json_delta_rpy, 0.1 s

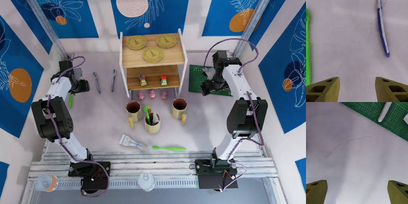R 355 -314 161, 13 -1 -99, 31 -95 5, 67. L 416 390 115, 42 3 -90, 16 -99 4, 38. Camera -164 -7 960, 50 0 -87, -2 -100 -1

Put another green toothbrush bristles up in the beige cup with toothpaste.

{"left": {"position": {"x": 3.7, "y": 7.8, "z": -2.7}, "rotation": {"roll": 0.0, "pitch": 1.0, "yaw": 0.2}, "grip": 0.42}}
